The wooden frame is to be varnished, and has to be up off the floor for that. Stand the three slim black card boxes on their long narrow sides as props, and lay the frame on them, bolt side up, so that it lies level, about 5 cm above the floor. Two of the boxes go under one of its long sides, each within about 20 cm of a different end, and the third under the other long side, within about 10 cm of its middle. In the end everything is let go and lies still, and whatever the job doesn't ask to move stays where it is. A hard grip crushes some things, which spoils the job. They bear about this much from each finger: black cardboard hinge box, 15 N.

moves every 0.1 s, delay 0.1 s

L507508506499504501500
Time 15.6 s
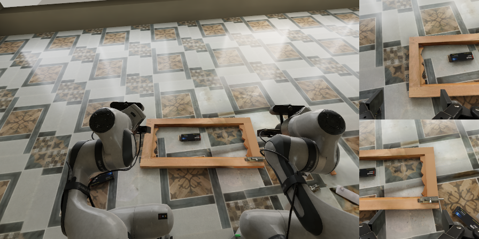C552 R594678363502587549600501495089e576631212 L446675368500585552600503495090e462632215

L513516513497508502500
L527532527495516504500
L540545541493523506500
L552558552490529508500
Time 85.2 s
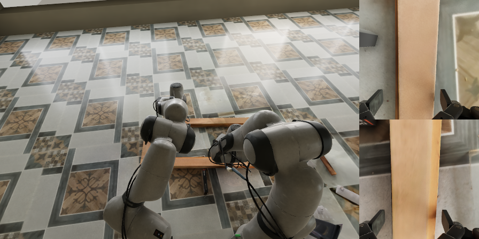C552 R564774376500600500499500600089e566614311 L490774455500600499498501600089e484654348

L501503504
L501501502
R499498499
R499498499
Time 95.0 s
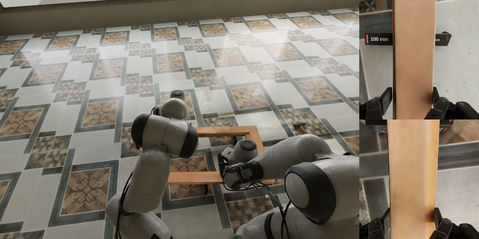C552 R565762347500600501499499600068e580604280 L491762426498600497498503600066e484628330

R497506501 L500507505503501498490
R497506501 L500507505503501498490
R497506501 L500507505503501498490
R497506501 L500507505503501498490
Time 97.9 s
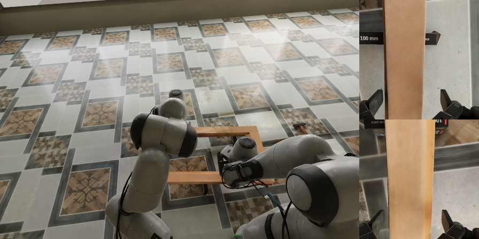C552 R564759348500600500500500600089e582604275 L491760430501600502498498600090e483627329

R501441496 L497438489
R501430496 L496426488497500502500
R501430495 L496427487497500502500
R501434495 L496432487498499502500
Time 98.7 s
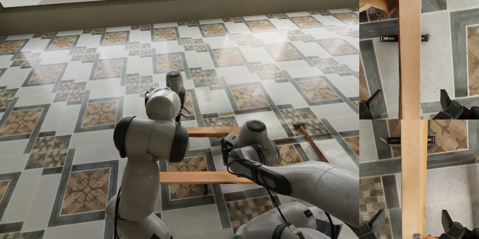C552 R564730349499600502500498600089e593610245 L492731430503600502500498600090e476617319

R501496495 L495493489497499504500
R501498495 L495494489498499504500
R501498497 L495494490498499504500
R501497498 L495494490498499504500
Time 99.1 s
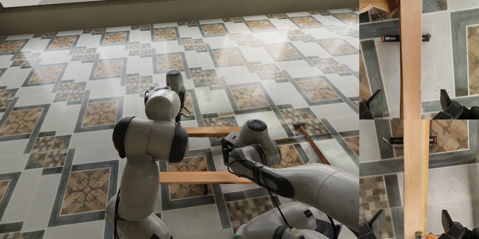C552 R564729348500600500500500600089e593611243 L492730430502600501500499600090e476617318

R500498500 L496494491498499503500
R500498500 L497495493
L498497495
L499499497
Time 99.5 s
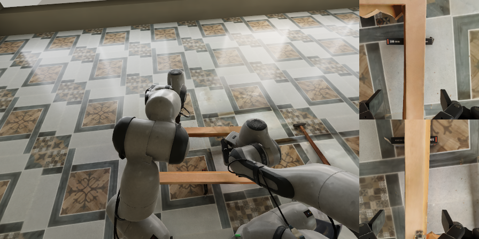C552 R564728347500600500500500600089e593611242 L491729428499600500499500600090e476616318

L499501498
L500502498
L500502499
hold
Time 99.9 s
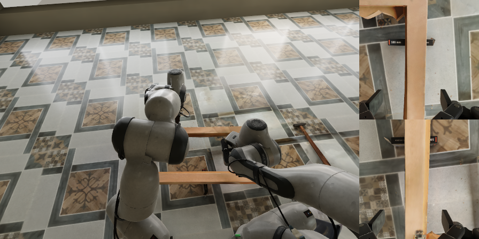C552 R564728347500600500500500600089e593611242 L490729427499600499498500600090e476616317

hold
hold
hold
hold
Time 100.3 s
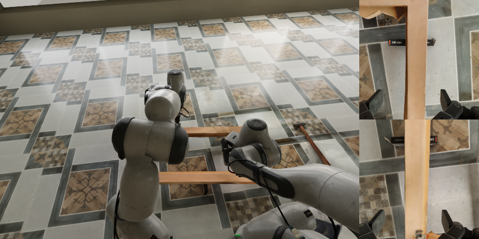C552 R564728347500600500499500600089e593611242 L490729427499600499498501600090e476616317

hold
hold
hold
hold
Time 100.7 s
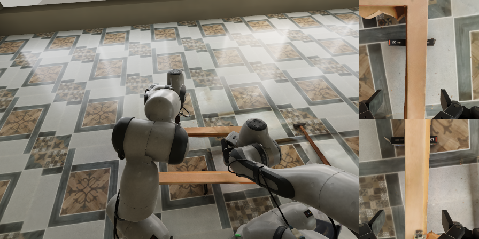C552 R564728347500600500499500600089e593611242 L490729427499600499498501600090e476616317

hold
hold
hold
hold
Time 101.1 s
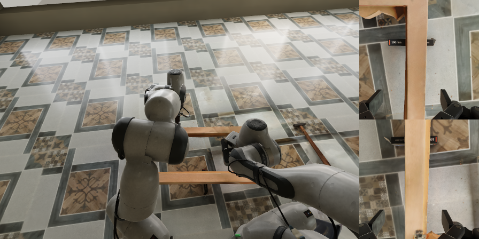C552 R564728347500600500499500600089e593611242 L490729427499600500498500600090e476616317

done
